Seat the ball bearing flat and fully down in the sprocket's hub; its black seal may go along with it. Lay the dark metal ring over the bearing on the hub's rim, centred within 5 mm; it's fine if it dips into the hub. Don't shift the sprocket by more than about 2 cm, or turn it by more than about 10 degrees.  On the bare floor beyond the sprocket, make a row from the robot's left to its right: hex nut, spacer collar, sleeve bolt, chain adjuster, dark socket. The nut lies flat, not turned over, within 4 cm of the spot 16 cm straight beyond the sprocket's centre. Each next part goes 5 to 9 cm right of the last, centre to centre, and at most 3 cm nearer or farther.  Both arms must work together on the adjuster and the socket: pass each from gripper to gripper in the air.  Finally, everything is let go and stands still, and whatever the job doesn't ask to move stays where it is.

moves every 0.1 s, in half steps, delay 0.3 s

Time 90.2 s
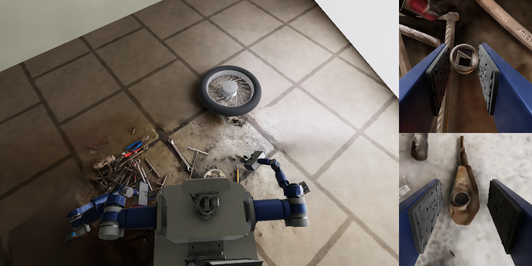C560 R582896416454579540566500575039e624795324 L420892339550587504506501400024e349779291

R504468499 L497460540
R506464497 L495452550
R504464497 L497452550
R499464494502498500500 L502452549
R495462493 L506452547
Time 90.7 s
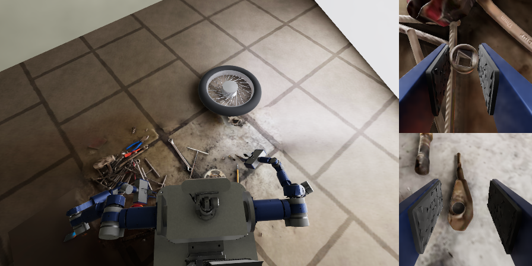C560 R582890417454578542567500575039e628794323 L419887344550587503506500400024e348777294

R461456489503488504500 L534448547502500502490
R431450487507478509500 L558442546504498503490
R418448483507476511500 L571440544506498503490
R414446483509476511500 L573440544506500503490
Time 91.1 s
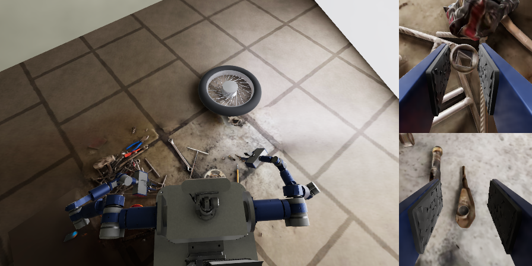C560 R580882416452577541565499576039e634791321 L421877354549587503506500400024e348775299

R409444484509476511500 L575440544506500503490
R409444484509476511500 L577438544506498503490
R411444484509474511500 L577438546506498503490
R411446484509474511500 L577438546506498503490e567538543
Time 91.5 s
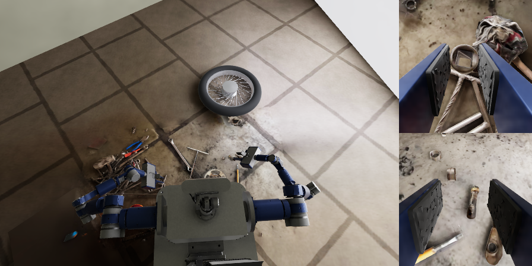C560 R562871411440571535550499587039e634791321 L436864363548588507508503400024e353778306

R409444486508476513500 L577438544506500503490e575538544
R409444484506476513500 L577438542506498503490
R411444484509476511500 L577438544506498503490
R411444484509476511500 L577438544506500503490
